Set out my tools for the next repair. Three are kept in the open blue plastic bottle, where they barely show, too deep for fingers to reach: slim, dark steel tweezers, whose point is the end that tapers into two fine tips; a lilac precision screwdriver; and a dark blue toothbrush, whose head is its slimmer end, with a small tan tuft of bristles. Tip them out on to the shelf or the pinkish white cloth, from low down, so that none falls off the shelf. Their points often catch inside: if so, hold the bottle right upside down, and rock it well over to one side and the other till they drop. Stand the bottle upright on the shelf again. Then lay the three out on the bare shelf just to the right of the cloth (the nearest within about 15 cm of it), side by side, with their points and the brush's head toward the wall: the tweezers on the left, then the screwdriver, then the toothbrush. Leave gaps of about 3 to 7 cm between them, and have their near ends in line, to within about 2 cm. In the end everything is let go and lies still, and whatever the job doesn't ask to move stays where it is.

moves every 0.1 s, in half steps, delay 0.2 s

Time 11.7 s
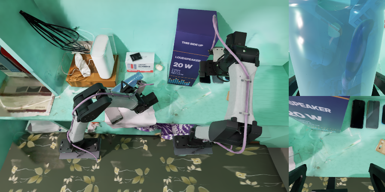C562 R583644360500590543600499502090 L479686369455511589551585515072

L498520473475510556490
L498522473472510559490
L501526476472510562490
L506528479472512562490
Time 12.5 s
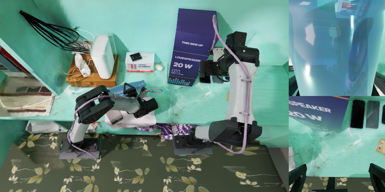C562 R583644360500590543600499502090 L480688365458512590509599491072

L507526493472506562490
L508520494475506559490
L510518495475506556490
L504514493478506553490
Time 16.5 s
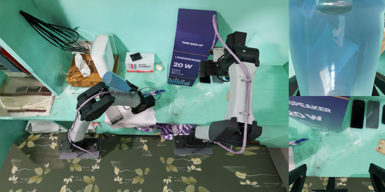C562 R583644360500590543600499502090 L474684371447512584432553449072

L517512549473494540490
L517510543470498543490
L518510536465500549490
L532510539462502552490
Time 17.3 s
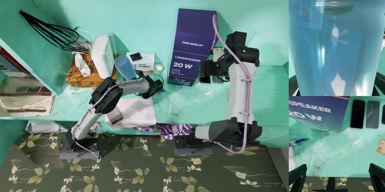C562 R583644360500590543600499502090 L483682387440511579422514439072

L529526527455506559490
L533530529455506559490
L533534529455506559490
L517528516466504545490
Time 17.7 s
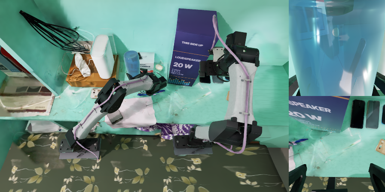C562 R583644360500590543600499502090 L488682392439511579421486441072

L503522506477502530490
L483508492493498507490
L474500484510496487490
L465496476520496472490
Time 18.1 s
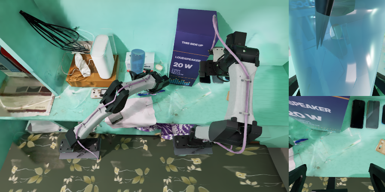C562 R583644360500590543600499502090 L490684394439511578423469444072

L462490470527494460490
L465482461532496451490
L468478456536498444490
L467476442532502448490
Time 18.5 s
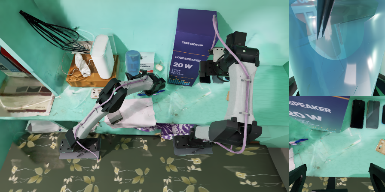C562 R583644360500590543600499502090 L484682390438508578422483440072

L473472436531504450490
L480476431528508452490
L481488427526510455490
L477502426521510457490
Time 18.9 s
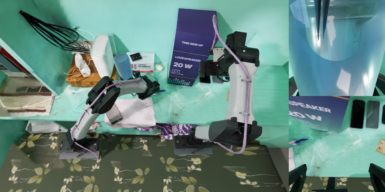C562 R583644360500590543600499502090 L475677381440508580420506440072

L475510430521510457490
L471516432521508457490
L470518433520508456490
L463522437521508454490
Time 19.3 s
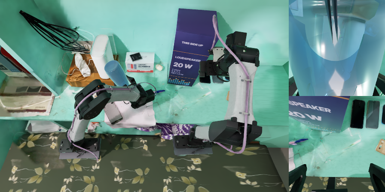C562 R583644360500590543600499502090 L469677368446508584419523446072

L456524439523506450490
L456524448522504447490
L468526459521504448490
L474526467517502456490
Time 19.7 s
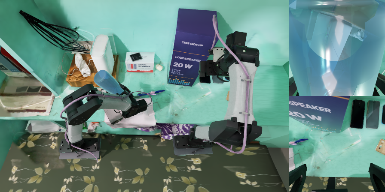C562 R583644360500590543600499502090 L460679359451508587423542452072

L488522478512502464490
L492520482509502470490
L492520482506502473490
L490518482506502476490
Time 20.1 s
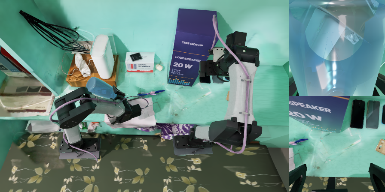C562 R583644360500590543600499502090 L455681355453508588430556457072

L491518483505502477490
L492518485504502479490
L492518485504502479490
L495516485504502481490
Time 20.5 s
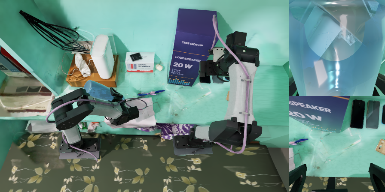C562 R583644360500590543600499502090 L453683353454508588434563459072

L497518486504502481490
L500516489500502486490
L498516490497502492490
L503512494497502492490
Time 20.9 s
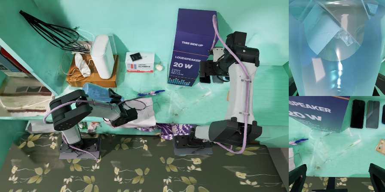C562 R583644360500590543600499502090 L451684351455508589438568462072

L505510494497502492490
L505510494497502494490
L505512494
L504512496
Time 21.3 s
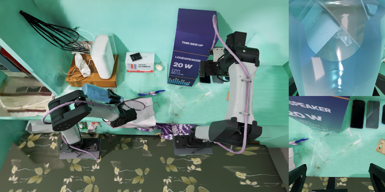C562 R583644360500590543600499502090 L451683351455509589439570462072

L500510497
L499508499
L500504500
hold
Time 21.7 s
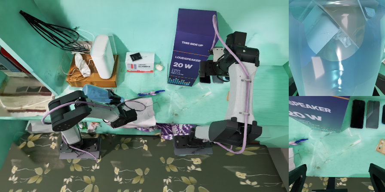C562 R583644360500590543600499502090 L451685350456511589440570462072

hold
hold
hold
L487482499507496487490
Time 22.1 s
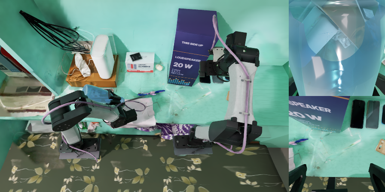C562 R583644360500590543600499502090 L451685350456511589440570461072

L473468499515492473490
L462454500520488461490
L455450499523486455490
L450454500523484455490
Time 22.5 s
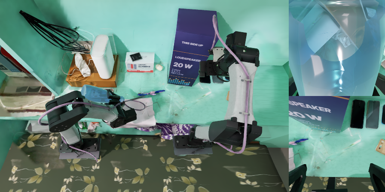C562 R583644360500590543600499502090 L450681350456511589448578464072

L450460500524484457490
L450466500524482457490
L452472501524482457490
L452478501527482457490
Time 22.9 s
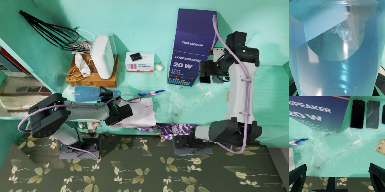C562 R583644360500590543600499502090 L444674350452511587471591472072

L455482501528482455490
L456490503530482454490
L461496504531480455490
L459500505533480454490
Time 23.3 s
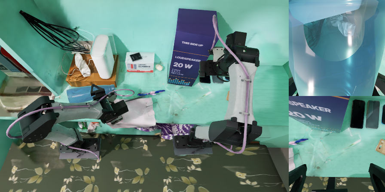C562 R583644360500590543600499502090 L438671350447511584490597480072

L462502505534480455490
L461504504535480454490
L462502505537480452490
L462502505538480454490
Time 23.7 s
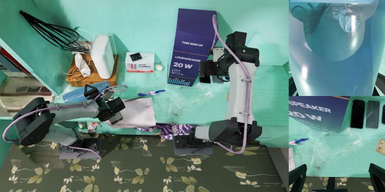C562 R583644360500590543600499502090 L431671351441511580513599496072

L462500505540480455490
R474512492499486499500 L465502505540480455490
R447526483496470499500 L466502507540480458490
R447526483496470499500 L475500506532484466490
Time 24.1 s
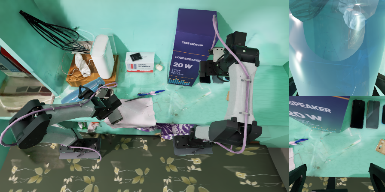C562 R583644360500590543600499502090 L425671351435511576532594514072

R439522481499464499500 L475500506533484468490
R433522481500460497500 L473500505534484466490
R440520482499464499500 L475500504529486472490
R437522482499462499500 L473500502532484472490
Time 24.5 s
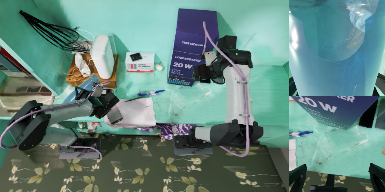C562 R574650357494592539598499519090 L421672352431511572544585529072

R434524482499460499500 L472500504534482469490
R440522482500464500500 L476500505530484474490
R436524484500460500500 L473502505533484474490
R433526486500458500500 L472502507536482471490
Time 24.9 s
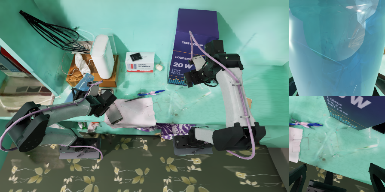C562 R563655354487593534592499539090 L417672352427511568551575543072

R444520489500464500500 L476502505530484476490
R442524492499462501500 L475498506535484475490
R438528496499458501500 L472500507537482472490
R425540501497448500500 L465502505543478469490
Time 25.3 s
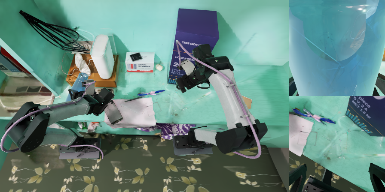C562 R555658352483594530584498554090 L414672352424510564555563555072

R419546504496444499500 L463500504547478467490
R425544512497444500500 L465502505549478469490
R428542515499442501500 L463504507550478470490
R430542519499442501500 L463504507550478470490
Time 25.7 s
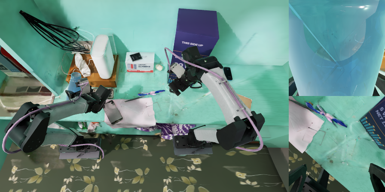C562 R544665352477595522567499574090 L408673352419510557555544571072

R430542519501440501500 L463504507551476472490
R431542523501438501500 L459520505549474474490
R433536528503438503500 L455538507546474477490
R433532533503438503500 L458554507538476483490
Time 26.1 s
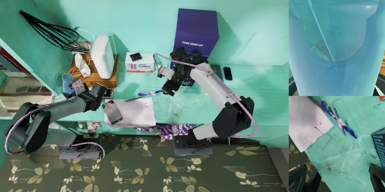C562 R535673355474596513545500589090 L402674352414510549550520584072

R430528536504438504500 L461562504532478486490
R448514523503454506500 L476542508525486491490
R454514517503456506500 L487524507521492492490
R458512513502460504500 L496510507517496494490
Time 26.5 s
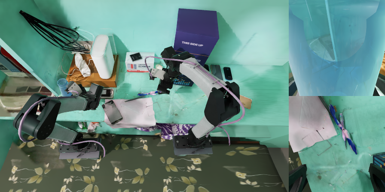C562 R527679361472596505520500598090 L396683352409509540541508591072

R457516514499460504500 L497508506511496497490
R466512507499470504500 L496510502506496500490
R472510504497472503500 L496508502
R475506501497476503500 L496506502
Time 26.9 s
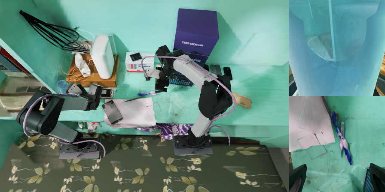C562 R522682364471596502504499600090 L396684353409509540541502591072

R472506504497476503500 L496506502
R476510496494478503500 L496506502
R477510495494480503500 L494506500
R479508494494480503500 L494506500
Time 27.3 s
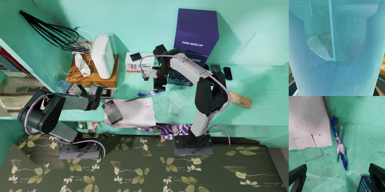C562 R519684366471596500495498600090 L396685353409509540541502591072

R479508494493480502500 L494506500
R481506493493484502500 L493508499
R486504489493488502500 L494506497
R490502485493490502500 L494504497
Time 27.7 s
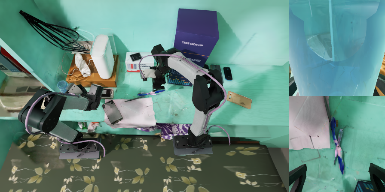C562 R517685368471596499488497599090 L396685354409509540540499591072

R492500485493492502500 L494502497499498501518
R492500485493494502500 L496502499499498501518
R492500485493494502500 L496502499499498501513
R494500486493496502500
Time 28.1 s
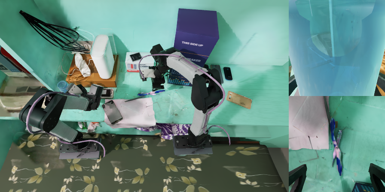C562 R517685368471596499486497599090 L396685353409509540540499592082

R497502489494498500500
R500502494
hold
hold
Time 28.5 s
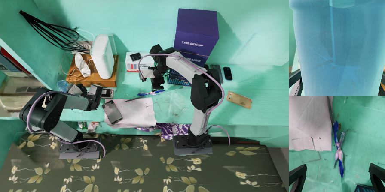C562 R516685367470595496484500599090 L395686353409509540540500592089

hold
hold
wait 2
R500520503503488494481 L517476494500508500500
R499540507505478489481 L534452488500518500500
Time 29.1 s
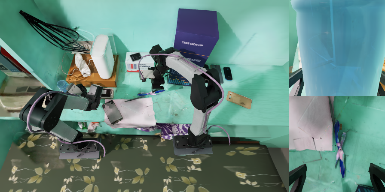C562 R516685366470595495484500599090 L395686353408509539540500592089

R499540507508478488490 L532448486501518499500
R500544511511474486481 L541440483503524497500
R502544516514472485481 L543444480497528500500
R505546515514474485490 L545450482496528502500
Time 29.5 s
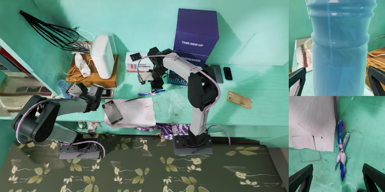C562 R515690366474596492474501597063 L399678352412508546546498589089

R505556515514472483481 L549448477494532503500
R506562517515468481482 L553452476490534505500
R509556511512474484490 L545460479492530506500
R512556508510482487500 L542456482494528503500
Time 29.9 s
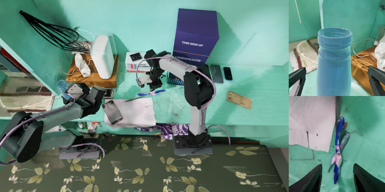C562 R514697368481598494461498592035 L408670349421508561561498579089

R513548507508490491500 L538458480496528502500
R512544508507494493500 L541454483497528500500
R509536505505496494500 L528464488500520500500
R507538504504498496500 L515480492499510501500
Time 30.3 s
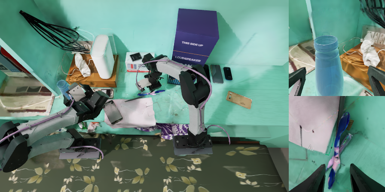C562 R514703368485599495454497589035 L415664346432508573573500569089

R509538503504498496500 L507490496
R509536503503500494500 L507492498
R510534501503500494500 L506490500
R510532501 L507488501504504496500
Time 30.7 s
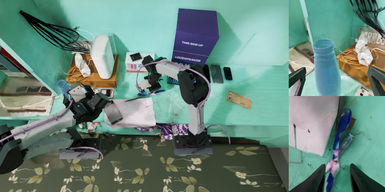C562 R514707369485599496453497588035 L416663345434509574575503566089

R508530500 L507488501504504496500
R508530500 L506490500503502494500
R508532500 L504494501
R510530498
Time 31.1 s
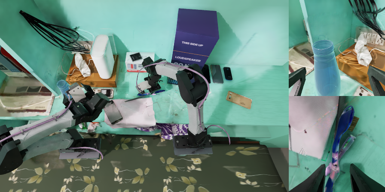C562 R514710369485599496453496588035 L416662345435508575576501566089

R511528497 L499504499
R511522497 L499504499
R511518497
R510516498
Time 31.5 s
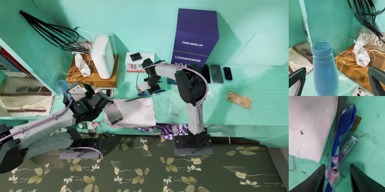C562 R514712369485599496453496588035 L417661346435509575575500566089

R511514497
R510512498
R507506498
R503502500
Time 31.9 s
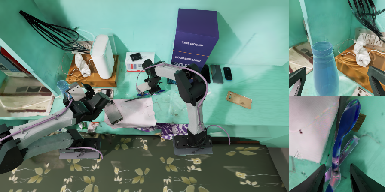C562 R515714369486599496453497588035 L417661346435509575575500566089

hold
hold
hold
R500500500499500501472
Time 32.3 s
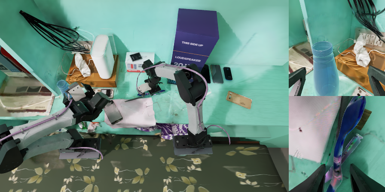C562 R515714369487599497453497588035 L417661346435509575575500566089

R500500500499500501472
R500500500500500500487
R500500500500500500495
R500500500499500501495
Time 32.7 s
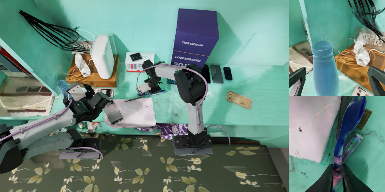C562 R515714369487599497453497588013 L417661346435509575576500565089

R500500500500500500495
R500478500
R500460500
R500440500
R497422503
R497430503
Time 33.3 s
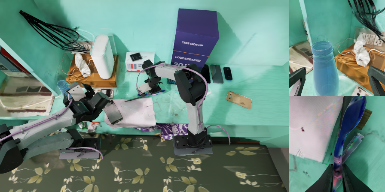C562 R516713368488599495453499588013 L417661346435509575576500565089

R500442500
R501458499
R500466500
R497466503
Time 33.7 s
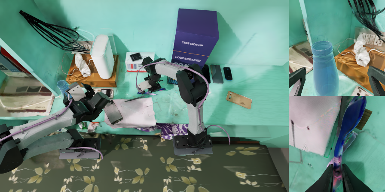C562 R516708368489599495453499588013 L417661346435509575576500565089

R496466504504500504490
R496468507504500504490
R496478507
R497490503
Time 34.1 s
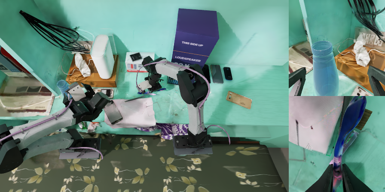C562 R516706368488599495453499588013 L417661346435509575576500565089

hold
hold
hold
hold
